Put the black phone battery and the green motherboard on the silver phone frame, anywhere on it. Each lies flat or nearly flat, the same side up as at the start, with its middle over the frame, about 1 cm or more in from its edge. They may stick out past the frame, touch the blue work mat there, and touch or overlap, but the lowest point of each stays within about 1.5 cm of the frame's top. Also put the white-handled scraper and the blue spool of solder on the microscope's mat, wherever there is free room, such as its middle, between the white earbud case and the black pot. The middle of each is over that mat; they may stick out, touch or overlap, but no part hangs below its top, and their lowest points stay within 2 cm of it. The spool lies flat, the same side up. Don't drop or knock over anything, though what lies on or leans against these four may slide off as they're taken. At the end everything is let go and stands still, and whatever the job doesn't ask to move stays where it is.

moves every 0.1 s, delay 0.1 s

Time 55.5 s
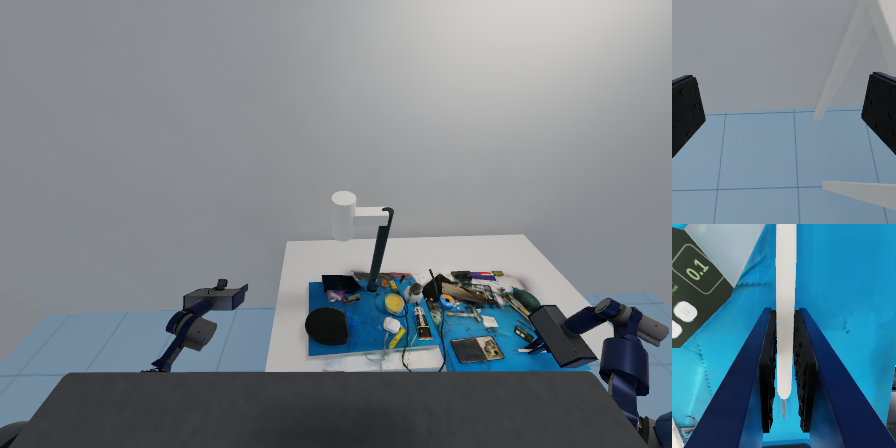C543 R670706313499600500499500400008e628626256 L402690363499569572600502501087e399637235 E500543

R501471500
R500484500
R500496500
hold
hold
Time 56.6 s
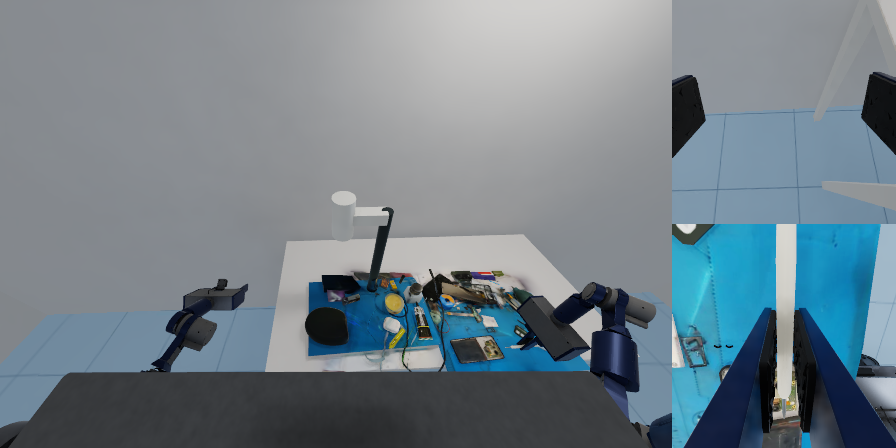C543 R650699312501600491511491401008e622630253 L402690363499569572600502501087e399637235 E500543

R416492486493487500500e469512491
R413486484495487500500e467511489
R414480481497487500500e467510489
R418476480499488501500e468508489
R426473479501490502500e470506490
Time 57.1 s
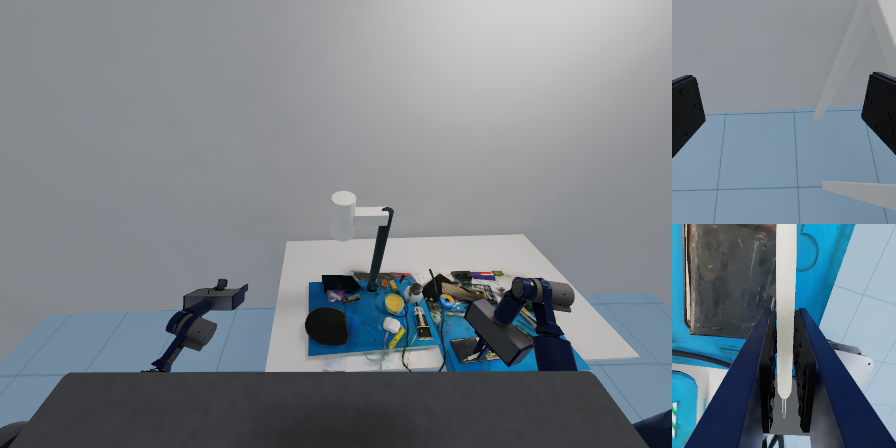C543 R605690303504599484533483407008e606635248 L402690363499569572600502501087e399637235 E500543

R437473480502492502500e473504491
R449475482502494502500e477503493
R463480486502496502500e483501495
R479488491501497501500e490501497
R492496496e496500499
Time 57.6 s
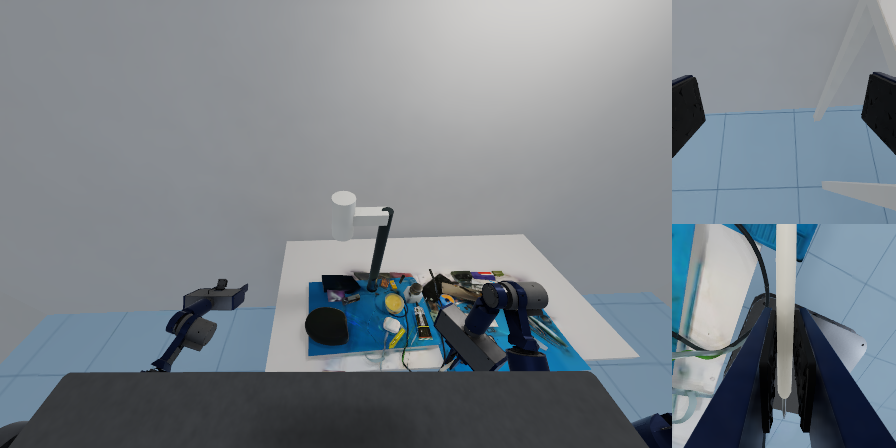C543 R582679294503599487543487411008e595637245 L402690363499569572600502501087e399637235 E500543

R498499499
hold
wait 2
R479498506500499503500e488499507
R431489517500494510500e462496523
R397475524501489514500e444489534
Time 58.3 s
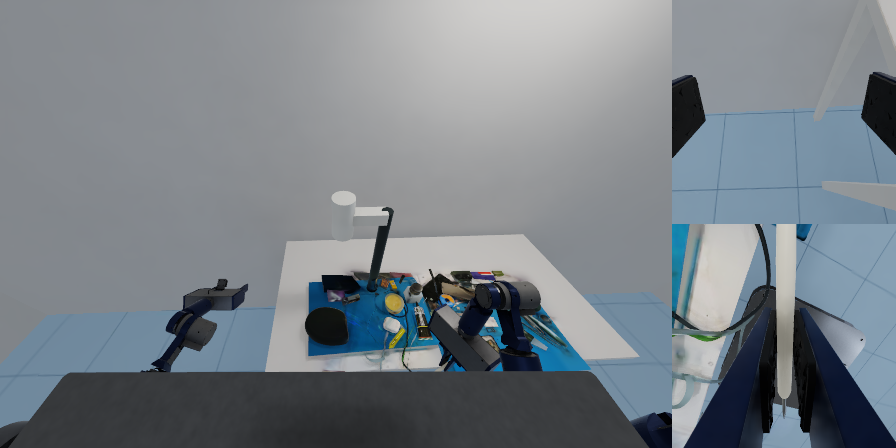C543 R569678296498599486547488413008e589636247 L402690363499569572600502500087e399637235 E500543

R414473519502489511500e454488529
R462486509501495505500e479493513
R493497502
hold
hold
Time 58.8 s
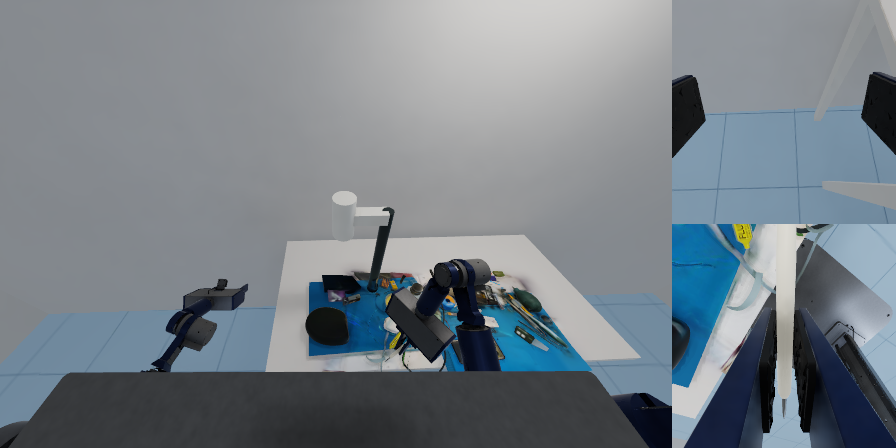C543 R546671302488598487556496417008e575633257 L402690363499569572600502501087e399637235 E500543

hold
R498501503501498500500e500500501
R494505509501495501500e498498504
R489509518502490501500e495496509
R483513525503486501500e493494514
R479516530504482501500e492492517
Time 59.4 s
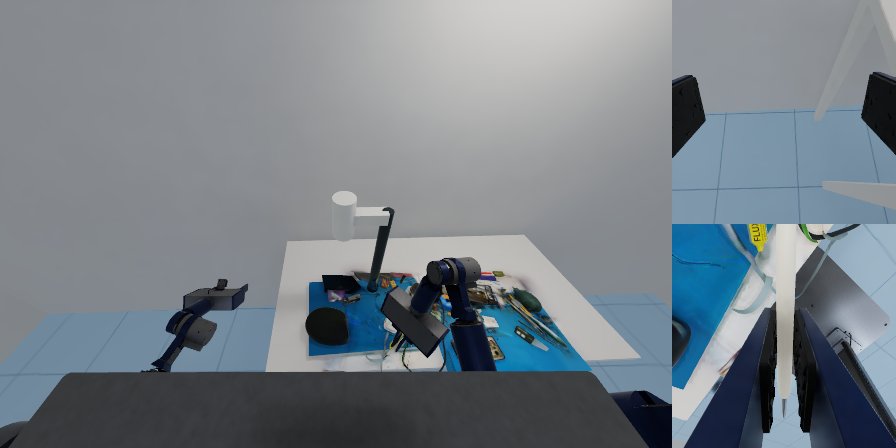C543 R543675308489599487567498425008e574631260 L402690363499569572600502501087e399637235 E500543

R476519533505479501500e490490520
R474521534505477500500e489489521
R475521532505475499500e489487522
R476521530505475499500e489486521
R477521528505475498500e489486520
